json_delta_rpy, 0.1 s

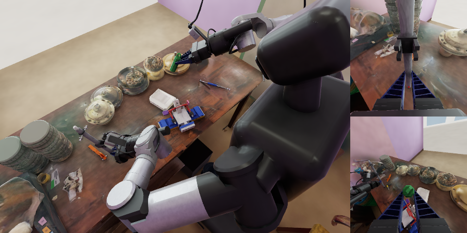R 480 -83 361, 67 61 -43, 58 -79 -21, 27. L 466 364 120, 65 49 -58, 59 -81 -2, 18. Camera 49 386 910, 37 -39 -85, -72 -69 0

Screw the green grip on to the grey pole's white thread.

{"right": {"position": {"x": -3.3, "y": 13.6, "z": 6.9}, "rotation": {"roll": 0.4, "pitch": -0.4, "yaw": 1.2}, "grip": 0.00}, "left": {"position": {"x": 1.6, "y": -7.0, "z": 1.5}, "rotation": {"roll": 1.8, "pitch": -0.9, "yaw": -1.5}, "grip": 0.00}}
